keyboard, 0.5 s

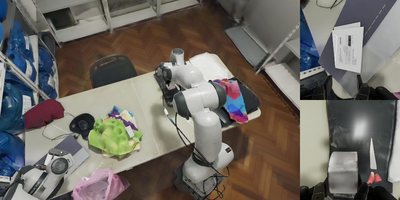R 169 1086 772, -1 100 2, 93 0 37, 50. L -570 1052 129, -53 85 6, 84 53 -10, 50. Camera 1217, 0 87 50, 100 0 0

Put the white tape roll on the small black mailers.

R> a1 f24 s1 x40
